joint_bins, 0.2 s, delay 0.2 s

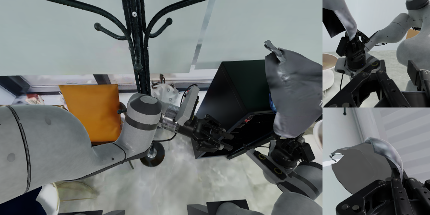R joints -134 54 56 -160 62 68 -98, 266 -466 1221, 29 28 92, -88 -30 37, 6. L joints -21 5 -26 -126 -100 108 -57, 254 -239 1204, -45 -89 -3, -88 44 15, 38. Camera 129 -6 1617, 53 -6 -84, -6 -100 3

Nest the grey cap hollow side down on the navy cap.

125 122 132 125 138 129 124 1 130 116 132 118 134 125 129 110
